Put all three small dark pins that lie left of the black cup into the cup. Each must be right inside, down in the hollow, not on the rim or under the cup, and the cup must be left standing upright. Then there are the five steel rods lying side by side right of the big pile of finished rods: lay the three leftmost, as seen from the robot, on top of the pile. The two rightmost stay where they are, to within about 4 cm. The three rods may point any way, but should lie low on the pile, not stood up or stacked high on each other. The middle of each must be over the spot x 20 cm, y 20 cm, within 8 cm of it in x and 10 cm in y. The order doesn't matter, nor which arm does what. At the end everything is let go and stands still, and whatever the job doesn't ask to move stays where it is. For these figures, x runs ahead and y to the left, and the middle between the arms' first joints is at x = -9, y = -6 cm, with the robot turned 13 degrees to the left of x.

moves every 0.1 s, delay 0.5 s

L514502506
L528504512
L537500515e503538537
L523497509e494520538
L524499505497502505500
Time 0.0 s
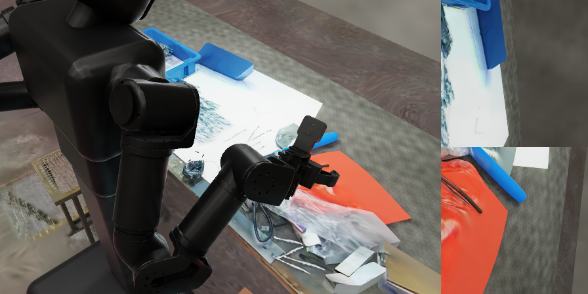C545 R563691424547559566581501442094e468677349 L450691518581527553554503416095e338642438

L530505507493502512500
L532493509496502509500e518538539
L533492508496502509500e530544545
L536498505494503512500
L534491506496502508500
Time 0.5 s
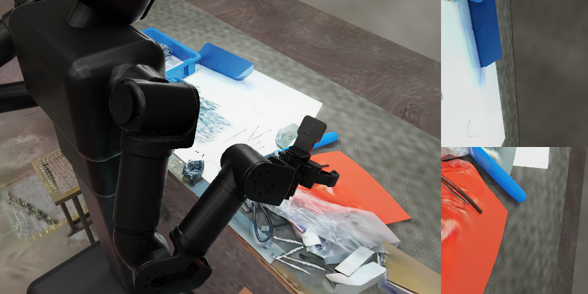C545 R563691424547559566581501442094e468677349 L460694523580530553554503416095e341654449

L535489503496502507495
L537496497493502511495e594538532
L535492498495502508500
L531489494496501509494
L524498486494500514495e544490576
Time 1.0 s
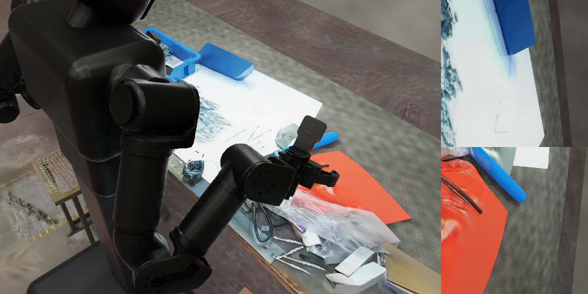C545 R563691424547559566581501442094e468677349 L474697526571553545551505414095e356674467

L523497482492501515500e527474600
L518496473490502519494e515433646
L508501468489501525495e523399660
L492513478492498528500e527394630
L480518482494496530487e538393597
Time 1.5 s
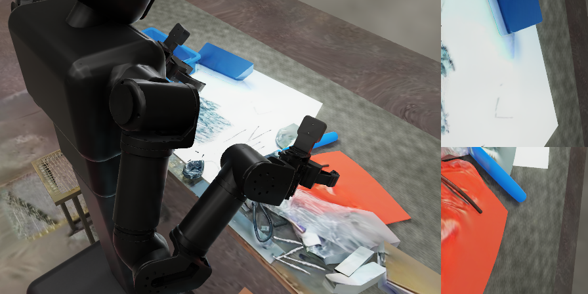C545 R563691424547559566581501442094e468677349 L488696522564566538548504412089e386684486

L479514482495496529488e546400569
L483507485496497523491e543422542
L487501483497498520500e542436525
L493495477497500516500
L497495475496502511500
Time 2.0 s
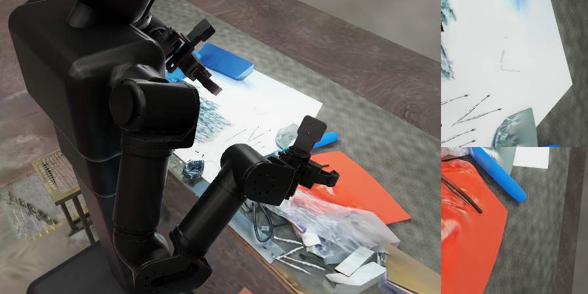C545 R563691424547559566581501442094e468677349 L499691505556580522540498408081e397664526

L496495477496502510500
L494496476495501510500
L496495477496501509500
L497497485497501507500e517482498
L498498488497501505500e514481498
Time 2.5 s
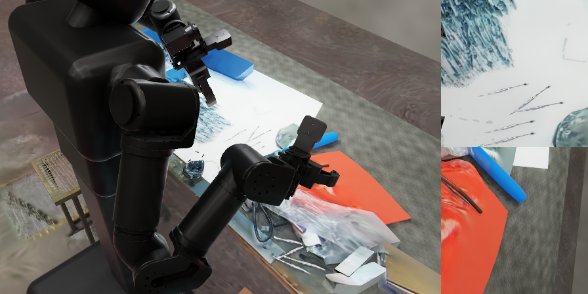C545 R563691424547559566581501442094e468677349 L493693492525596513541502409071e416634543

L498498490498500504500
L497498490498500504500
L497498492498501504500e510483498
L499498494499501503500e510477498
L500498496500500503500
